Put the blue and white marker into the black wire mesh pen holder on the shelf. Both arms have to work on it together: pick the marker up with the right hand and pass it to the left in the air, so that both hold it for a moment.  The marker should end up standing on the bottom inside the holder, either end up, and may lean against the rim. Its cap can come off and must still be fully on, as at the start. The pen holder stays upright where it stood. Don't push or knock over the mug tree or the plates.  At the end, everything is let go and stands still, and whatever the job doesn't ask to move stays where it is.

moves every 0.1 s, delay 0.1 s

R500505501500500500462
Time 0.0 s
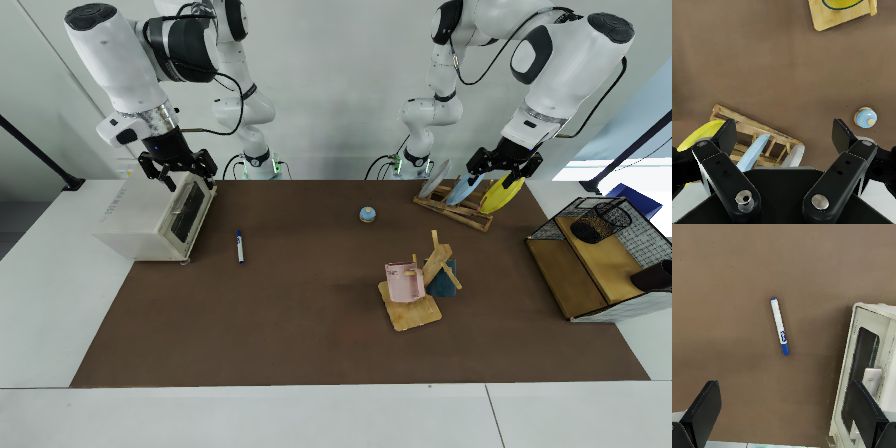C553 R412617363501600496400501492087e408560486 L601619369496600502400496507087e604561487

R500510502500499500462
R501522505500498500464
R501532507500497500479
R501539510500496500493
R502542513500495500500
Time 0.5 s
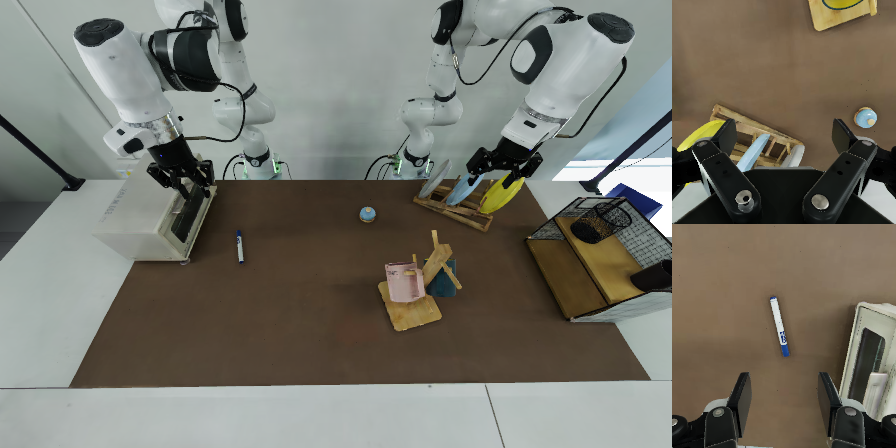C553 R412625364501600497400501491050e408560486 L601619369496600502400496507087e604561487

R502542515500494500500
R502540517499494501500
R502539518499494501500
R502537519499495501500
R502537520499494501500
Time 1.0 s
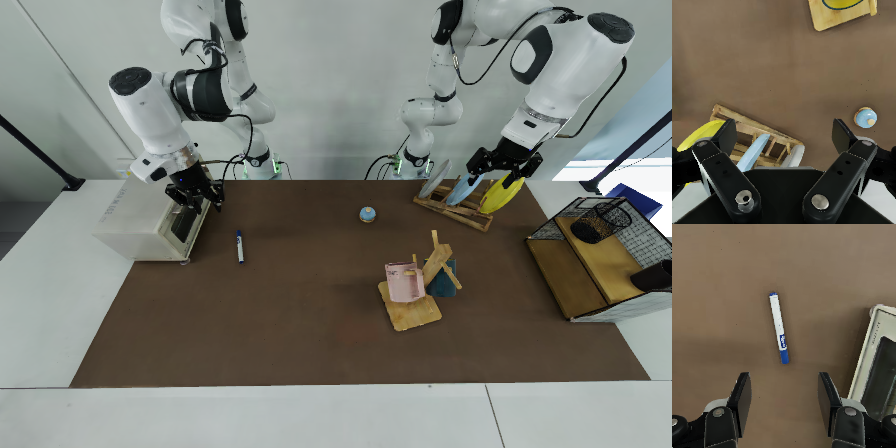C553 R412641366501600499401501486050e408560486 L601619369496600502400496507087e604561487

R501537519499494501500
R501537518499494501500
R501537517499494501500
R501538516499494501500
R501538514499494501500
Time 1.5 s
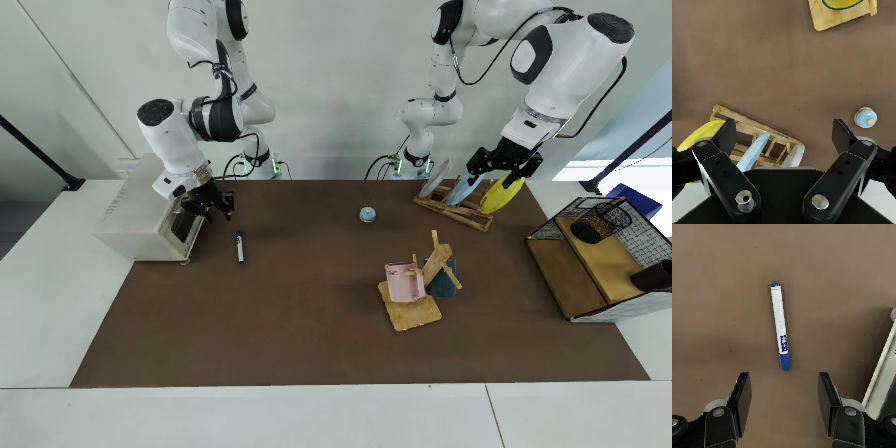C553 R413657370501600500402501481050e408560487 L601619369496600502400496507087e604561487

R501539512499494501500
R501540510499494501500
R501542508499494501500
R501544506500494501500
R501544505500495501500
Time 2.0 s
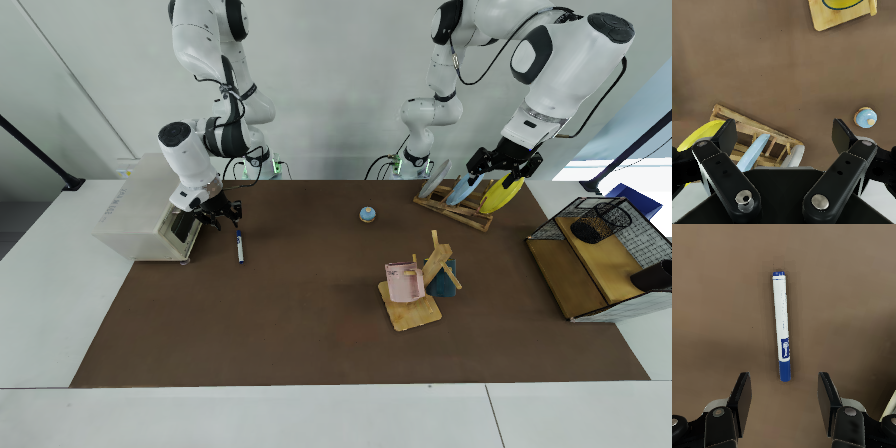C553 R413672374501600500403501476050e408560485 L601619369496600502400496507087e604561487

R502542503500495501500
R502531502500496501500
R502526501499497501500
R502522500499497501500
R502520501499497501500
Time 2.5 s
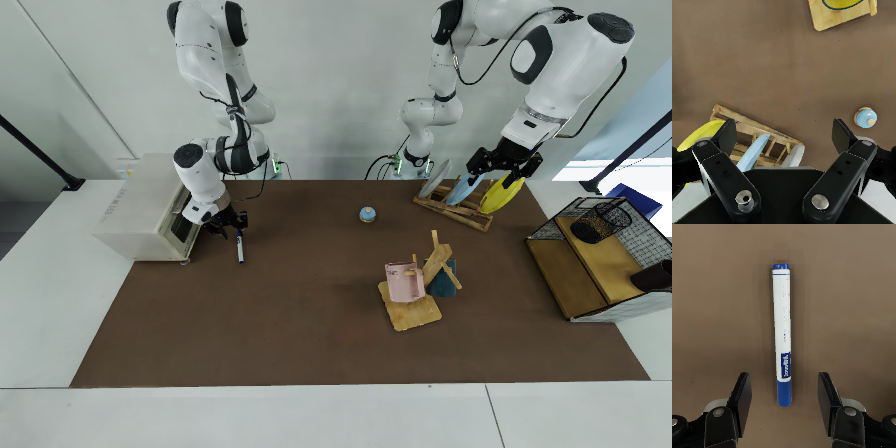C553 R413687375501600501404501473050e409562479 L601619369496600502400496507087e604561487

R501518501
R501513501
R501510501
R501509500
R501509501
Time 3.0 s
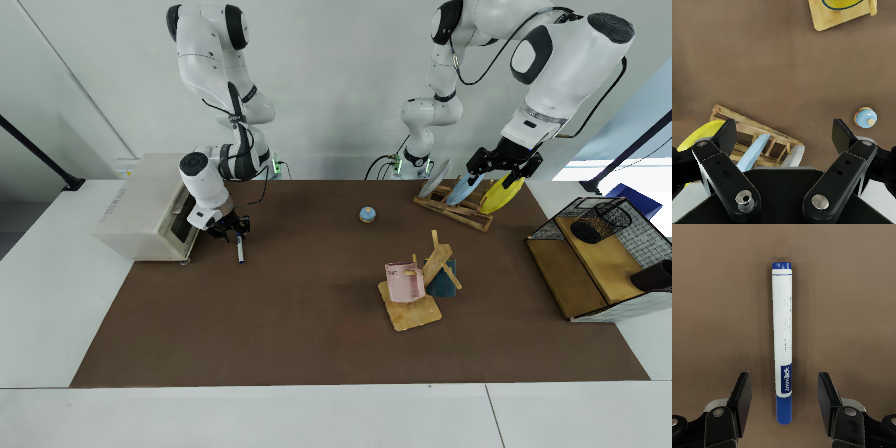C553 R413692375500600501404501472050e409563475 L601619369496600502400496507087e604561487

R501510501
R501511501
R501510501
R501507500
R502504500
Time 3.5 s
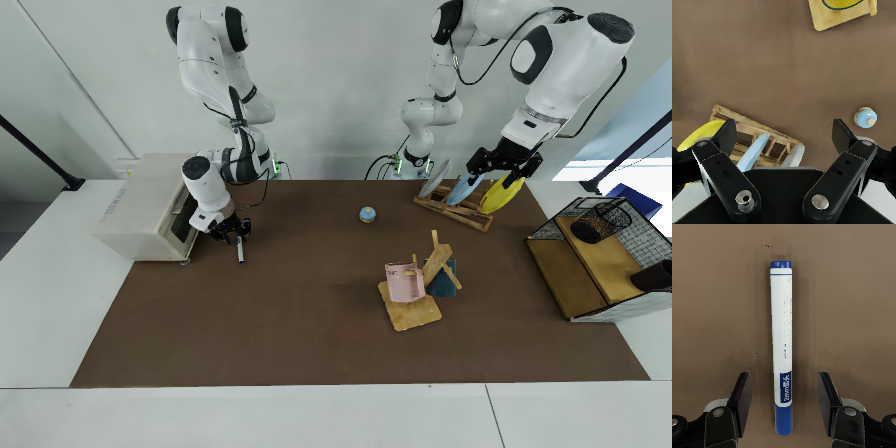C553 R413695376500600501404500472050e409563474 L601619369496600502400496507087e604561487

hold
hold
hold
hold
hold
hold
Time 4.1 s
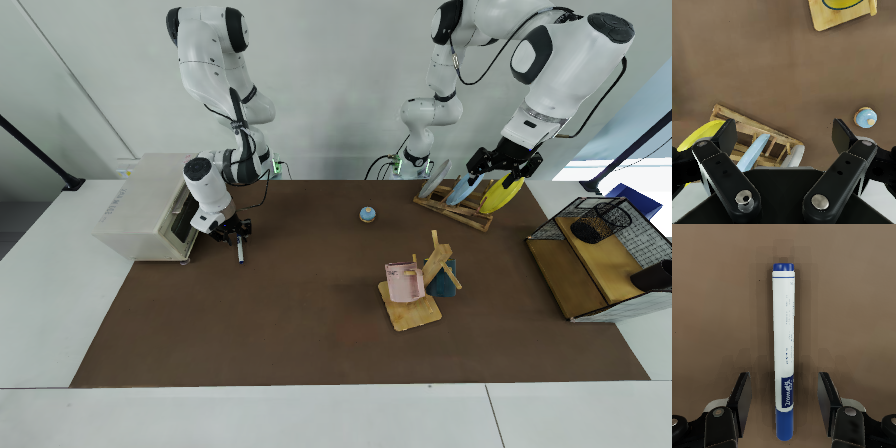C553 R414696375500600501404500471050e409564473 L601619369496600502400496507087e604561487

hold
R498499501
R498499501
R498498501
R498498501
R497504501 L499500500500500500462
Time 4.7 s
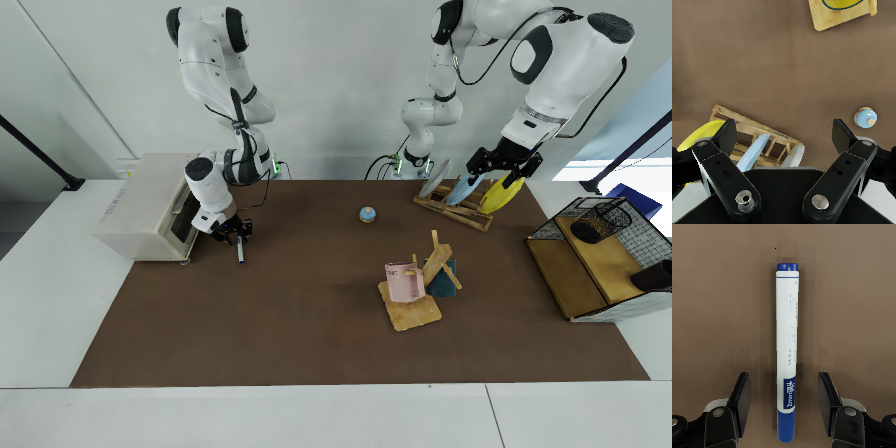C553 R414696375500600501405500470050e410564473 L601619369496600502400496507087e604561487

R497510501 L498499500500500501462
R497511501 L496498500500500501464
R498510501 L493497500499500502480
R499508499 L489496501499501504500
R499506498 L485494501499501505500
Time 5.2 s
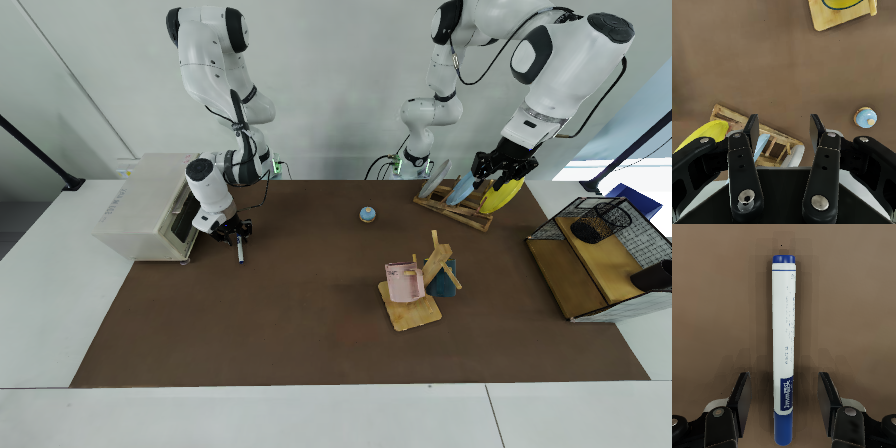C553 R413698376500600500405500470050e409564473 L601619369496600502400496507050e603561487

R499504498500500500494 L481491501498501507500
R499504498500500500494 L478489502498502508500
R499504498500500500491 L475486502497502509500
R500504498 L472484503497502510500
R500503498500501500491 L469482504496503510500
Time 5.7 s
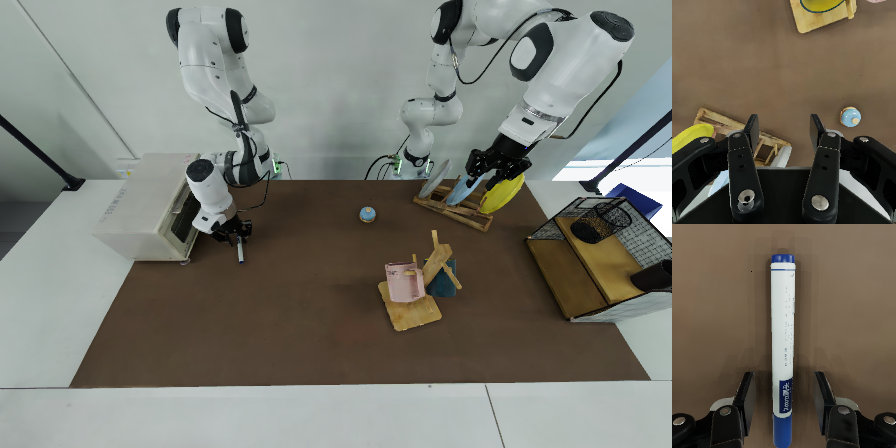C553 R413699376500600500405500470042e409564473 L595617369489599501401489507050e603561487

R500502498500501500495 L468482505496503511500
R500501498500501500460 L466481505496503511500
R500500498500501500465 L464480505496503511500
R500499498500501500466 L462480505496504511500
R500499498500500500481 L461480505495504511500
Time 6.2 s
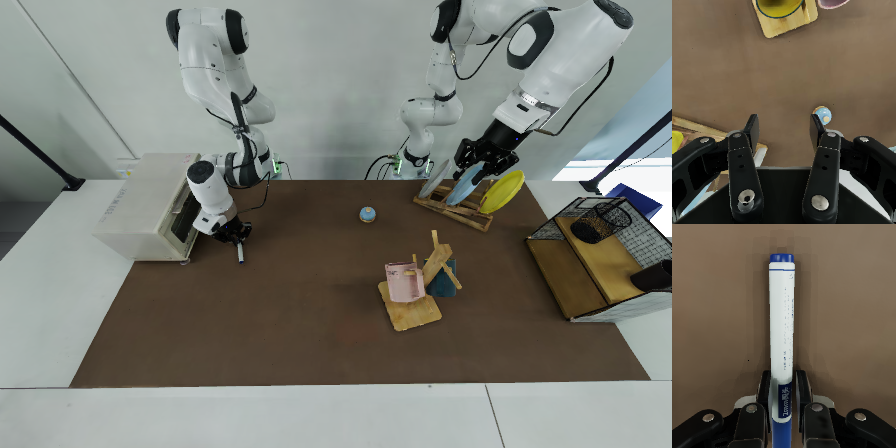C553 R413700376500600500405500470016e410564472 L583612370477597499403477509050e603561489

R501499498500500500486 L459479505495503512500
R501499498500500500486 L459479505495503512500
R501493498500500500486 L459479506495503512500
R501488499 L458479506495502511500
R504475500499499498490 L458479506496502511500
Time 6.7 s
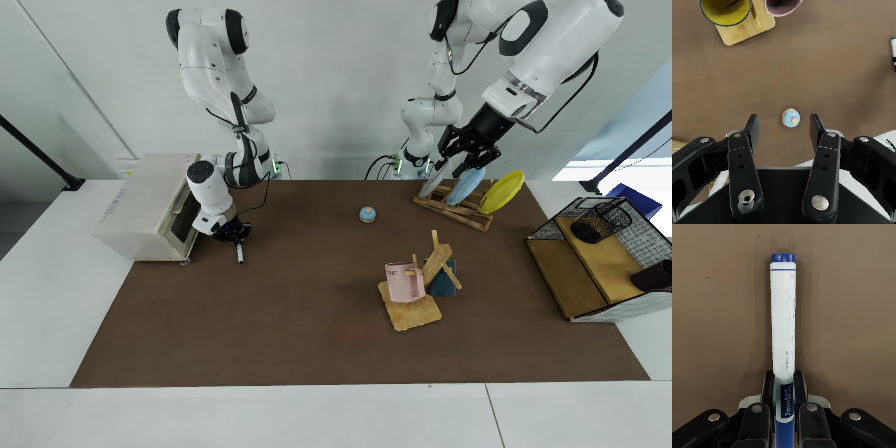C553 R413699375500600499405499470014e409564473 L567605371463593497408464514050e602560491

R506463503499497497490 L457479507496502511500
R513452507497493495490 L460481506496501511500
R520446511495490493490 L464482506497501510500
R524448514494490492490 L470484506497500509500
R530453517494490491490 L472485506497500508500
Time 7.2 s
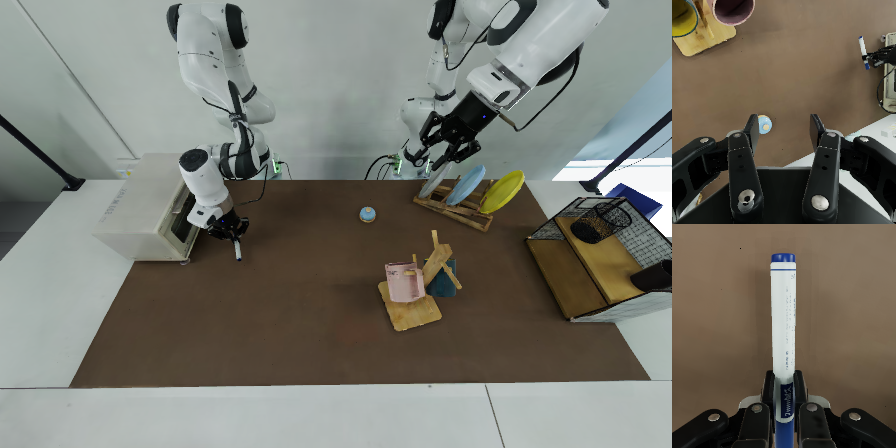C553 R415688372502600495406500465014e409562478 L555600372453588495413455518050e601560492

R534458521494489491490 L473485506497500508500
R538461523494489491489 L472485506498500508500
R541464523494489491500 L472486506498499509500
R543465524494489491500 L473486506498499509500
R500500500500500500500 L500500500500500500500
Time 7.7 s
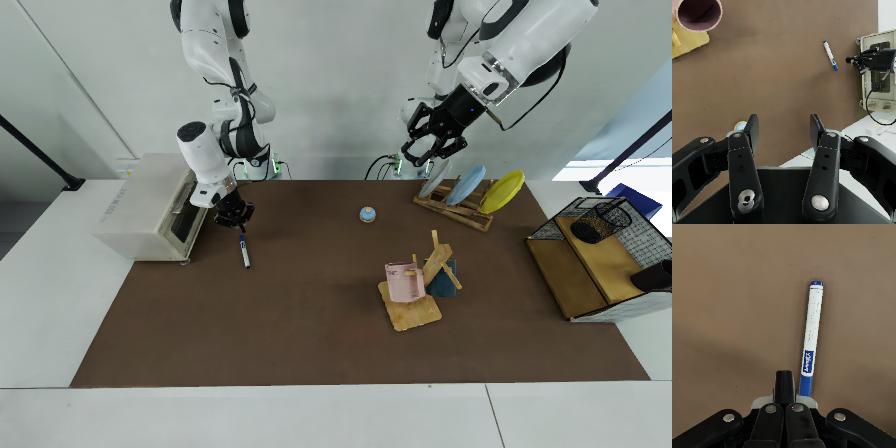C553 R428672374513598486412504452000e408559489 L544596372445583494418447521050e601560493

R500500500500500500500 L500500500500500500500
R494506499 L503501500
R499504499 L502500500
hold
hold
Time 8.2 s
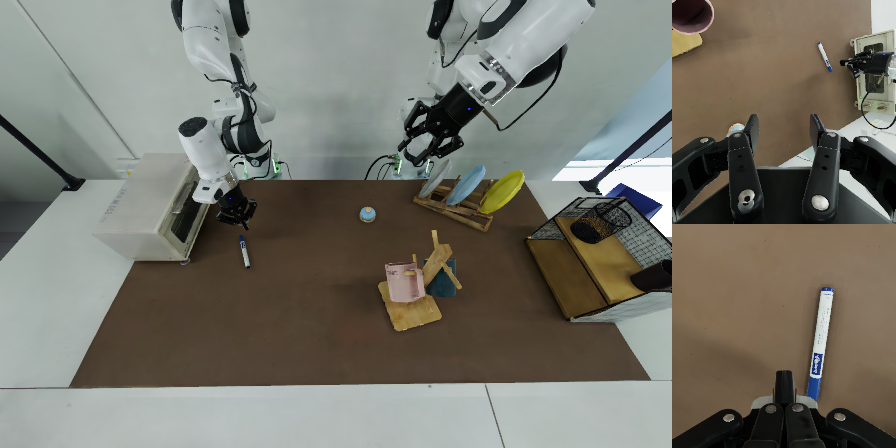C553 R427672374513598486412504452000e408559491 L544596372445583494418447521050e601560493

hold
R498503498502501501540 L502500500
R495508497503502503540
R488518495505503504540
R483527494507505506537
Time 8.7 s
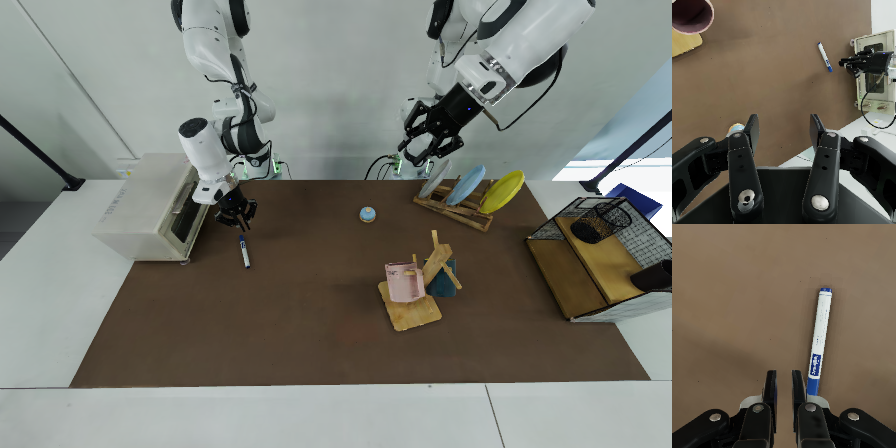C553 R427673373512598486412504453018e408559490 L544596372445583494418447521050e601560493

R480534493509506506525
R480537492509506506514
R485529493507505505500
R488525495506504504500
R491521496506504504500
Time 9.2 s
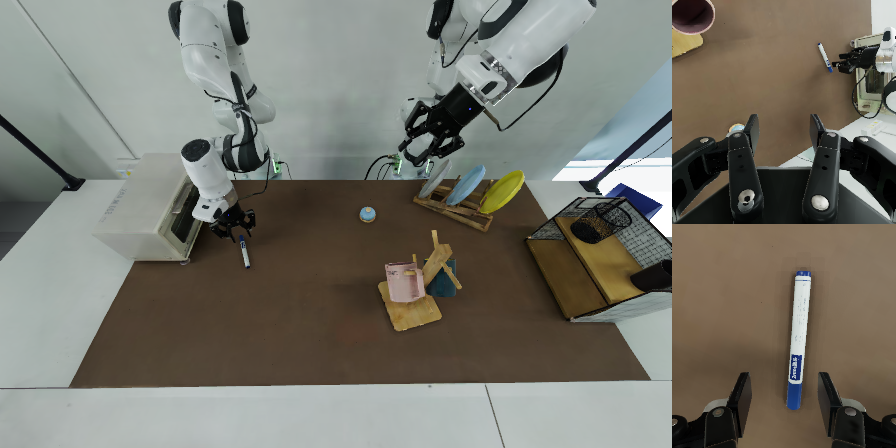C553 R421684371505600494410502457050e410562480 L544596372445583494418447521050e601560493

R492518498505504504500
R492516499505503503500
R494511500504503502500
R495509501503502502500
R495508501502502502500
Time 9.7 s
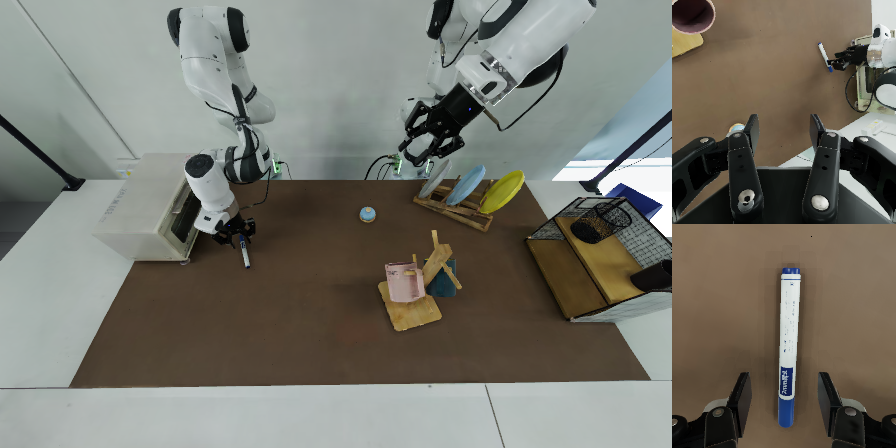C553 R419692370502600498408501460050e410564473 L544596372445583494418447521050e601560493

R496508502502502502500
R496508501502502502500
R496509501
R497508500
R497506500
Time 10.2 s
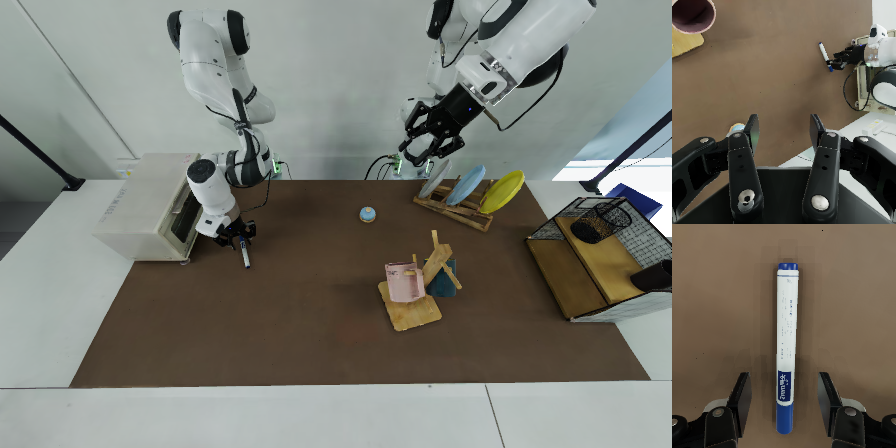C553 R419695370501600500408501460050e411565471 L545596372445583495418447521050e601560493

R497503499
R497501499
R497500499
R497500500
R498501500
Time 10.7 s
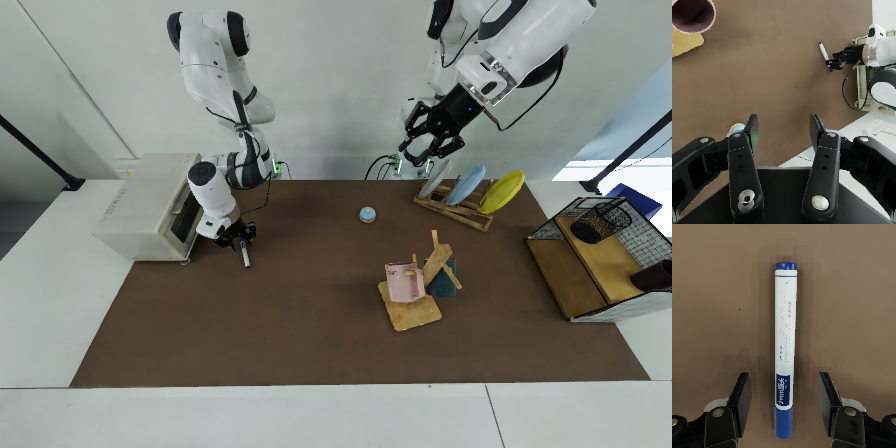C553 R418695370500600500408500461050e411565470 L545596372445583495418447521050e601560493

hold
hold
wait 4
R500506501
R501513501
R501514502
